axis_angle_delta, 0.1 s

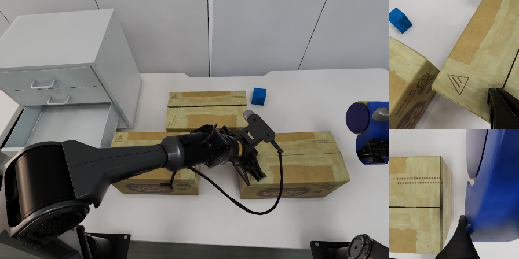R 236 -395 184, 28 10 -96, 4 -100 -9, 58. L 244 -96 173, 31 -51 -80, -85 -52 0, 0. Camera -11 9 705, 53 8 -84, 3 -100 -8

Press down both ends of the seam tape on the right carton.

right position: -0.1 -0.5 -0.8; rotation: 0.02 -0.04 -1.00 1.6; gripper: 1.8
left position: -0.6 0.6 -1.5; rotation: 0.85 0.51 -0.15 2.9
